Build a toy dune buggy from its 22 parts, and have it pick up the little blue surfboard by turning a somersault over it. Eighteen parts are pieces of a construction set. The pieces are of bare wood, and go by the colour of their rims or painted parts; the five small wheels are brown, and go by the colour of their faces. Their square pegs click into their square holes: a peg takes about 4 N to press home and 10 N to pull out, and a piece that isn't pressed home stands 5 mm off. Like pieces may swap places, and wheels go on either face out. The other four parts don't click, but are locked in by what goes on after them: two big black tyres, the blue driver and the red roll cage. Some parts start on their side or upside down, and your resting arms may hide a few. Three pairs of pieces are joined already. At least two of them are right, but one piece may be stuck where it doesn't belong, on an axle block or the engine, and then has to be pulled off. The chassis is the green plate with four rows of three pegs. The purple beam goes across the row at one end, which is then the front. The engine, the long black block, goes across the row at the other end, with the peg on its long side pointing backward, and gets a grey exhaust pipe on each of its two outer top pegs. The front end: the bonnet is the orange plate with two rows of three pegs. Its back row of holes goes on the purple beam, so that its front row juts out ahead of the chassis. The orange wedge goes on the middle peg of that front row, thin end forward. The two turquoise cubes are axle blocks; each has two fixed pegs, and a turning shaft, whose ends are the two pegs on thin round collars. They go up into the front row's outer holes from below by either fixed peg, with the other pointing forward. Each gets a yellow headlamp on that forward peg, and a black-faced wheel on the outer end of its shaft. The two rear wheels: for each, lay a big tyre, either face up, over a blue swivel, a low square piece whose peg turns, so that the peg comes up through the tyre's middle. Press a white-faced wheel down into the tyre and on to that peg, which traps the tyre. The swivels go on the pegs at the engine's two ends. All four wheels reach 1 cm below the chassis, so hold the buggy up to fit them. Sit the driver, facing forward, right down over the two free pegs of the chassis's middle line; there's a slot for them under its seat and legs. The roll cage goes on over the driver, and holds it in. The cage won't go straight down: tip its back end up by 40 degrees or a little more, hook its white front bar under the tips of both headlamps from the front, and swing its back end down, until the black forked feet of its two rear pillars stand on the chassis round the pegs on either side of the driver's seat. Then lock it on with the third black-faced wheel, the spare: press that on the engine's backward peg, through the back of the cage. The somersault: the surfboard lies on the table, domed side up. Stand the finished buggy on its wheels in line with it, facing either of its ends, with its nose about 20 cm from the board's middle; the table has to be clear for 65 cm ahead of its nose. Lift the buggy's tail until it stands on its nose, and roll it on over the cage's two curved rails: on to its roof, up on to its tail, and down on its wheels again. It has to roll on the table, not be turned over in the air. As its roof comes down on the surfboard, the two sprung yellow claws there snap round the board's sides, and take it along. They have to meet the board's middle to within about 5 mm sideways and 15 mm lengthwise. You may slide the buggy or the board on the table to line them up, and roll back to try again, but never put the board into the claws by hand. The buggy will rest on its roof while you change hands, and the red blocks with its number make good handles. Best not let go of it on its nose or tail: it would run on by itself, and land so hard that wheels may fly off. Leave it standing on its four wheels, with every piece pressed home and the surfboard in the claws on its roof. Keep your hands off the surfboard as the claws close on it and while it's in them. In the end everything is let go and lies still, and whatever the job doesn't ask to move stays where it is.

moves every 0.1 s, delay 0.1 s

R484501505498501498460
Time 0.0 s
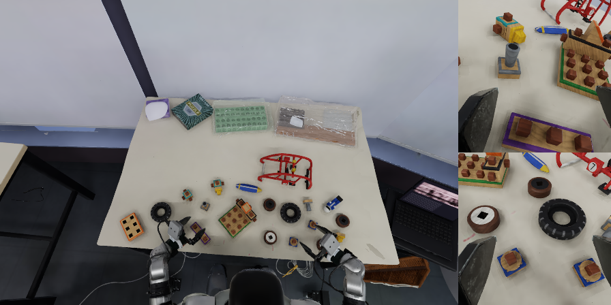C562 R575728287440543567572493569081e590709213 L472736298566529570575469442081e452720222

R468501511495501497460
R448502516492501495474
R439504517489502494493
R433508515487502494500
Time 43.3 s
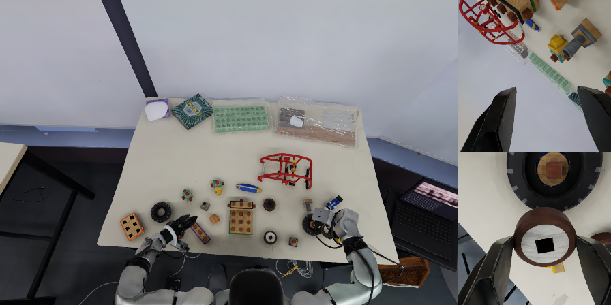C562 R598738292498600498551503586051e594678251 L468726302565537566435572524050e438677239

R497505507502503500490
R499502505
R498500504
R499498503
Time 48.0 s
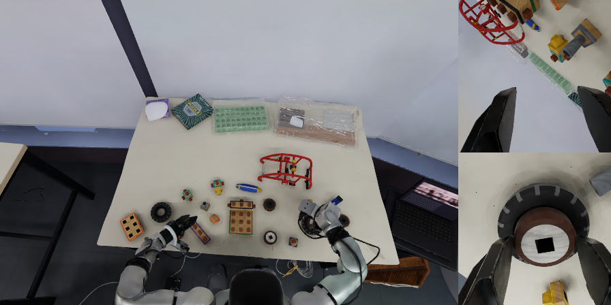C562 R588744300498600502560499580051e590683259 L468726302565537566435572524050e438677239

R502501499
R502501499
R502501499
R502501499
R502501499
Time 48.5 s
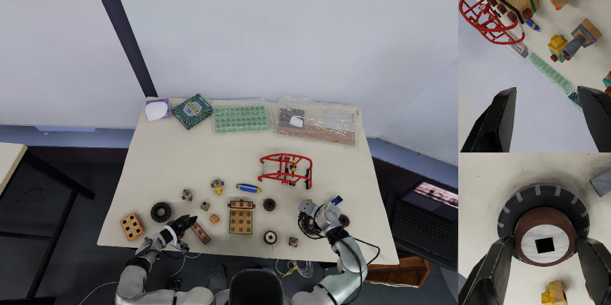C562 R588744300499600502559499581051e590683259 L468726302565537566435572524050e438677239

R502500499
R502500499
R501503500
R500505501
R500505500499509500490
R499504499498516501490
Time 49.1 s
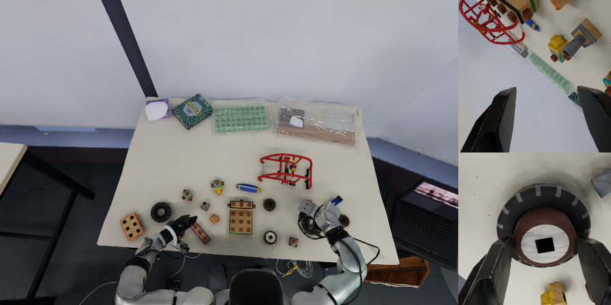C562 R588745300499600502559499581051e589683259 L468726302565537566435572524050e438677239

R498504498498518502490
R498504498498514502490
R497504497499500501490
R497505496499488501490
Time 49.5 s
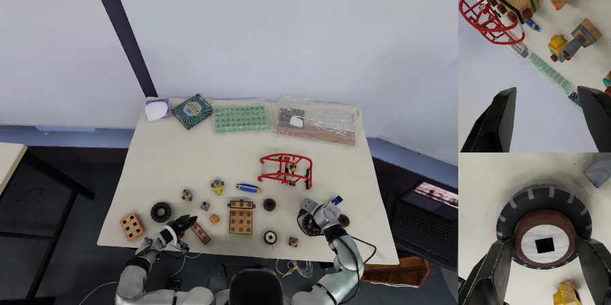C562 R589745300499600501572500570051e588684260 L468726302565537566435572524050e438677239

R497505495498484501490
R497506495497486500490
R497506495497492500490
R497506495498496501490
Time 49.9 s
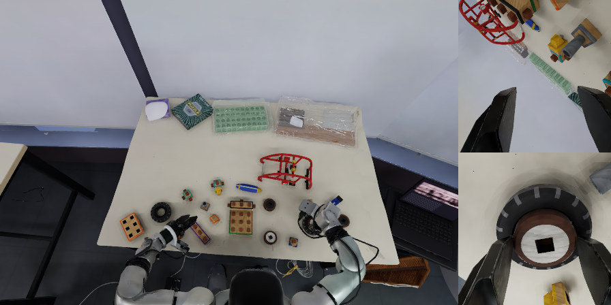C562 R589745300499600501561500580051e589684259 L468726302565537566435572524050e438677239

R498503498499499501490
R499500501500499500490
hold
hold
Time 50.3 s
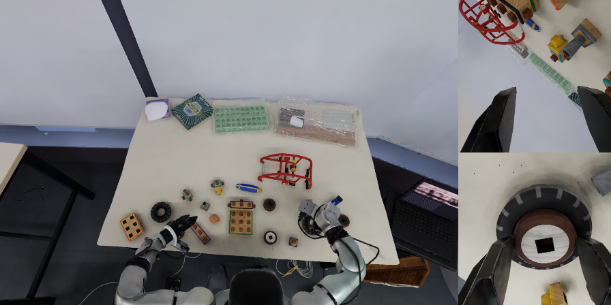C562 R589745300499600501560500580051e589684259 L468726302565537566435572524050e438677239

hold
hold
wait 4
R499500500500500501521 L503501504497503507492
R499500500500500501521 L505503509494506514492
